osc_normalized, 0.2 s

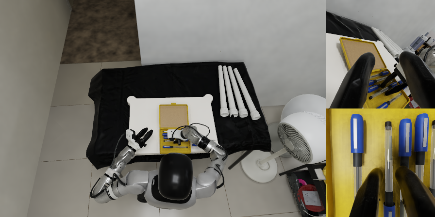R 277 -12 60, -2 43 -90, 99 12 4, 13. L 261 131 209, 83 -55 -1, -45 -68 57, 28. Camera -119 39 1155, 48 3 -88, 10 -100 2

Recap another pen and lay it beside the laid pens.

[-0.001, -0.001, -0.004, 0.000, 0.000, 0.000, 0.63, 0.000, 0.000, 0.000, 0.000, 0.000, 0.000, 0.16]
